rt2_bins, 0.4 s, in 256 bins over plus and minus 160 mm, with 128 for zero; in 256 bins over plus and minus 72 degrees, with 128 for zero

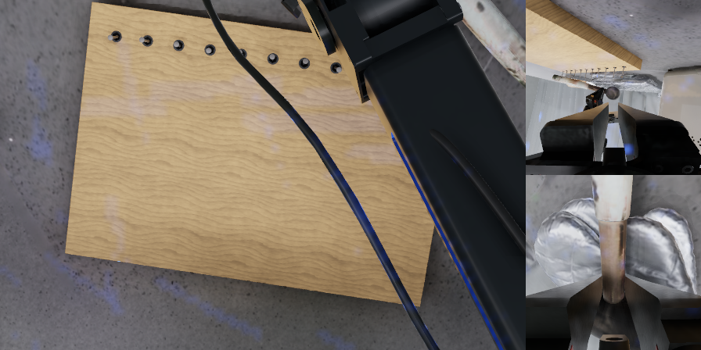R 556 -65 67, 42 -19 -89, -57 70 -43, 20. L 360 283 114, 47 -76 -46, 78 60 -18, 9. Camera 428 4 708, -14 5 -99, -2 -100 -5

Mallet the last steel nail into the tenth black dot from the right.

0 128 128 127 128 128 127 255 128 128 128 128 128 128 228
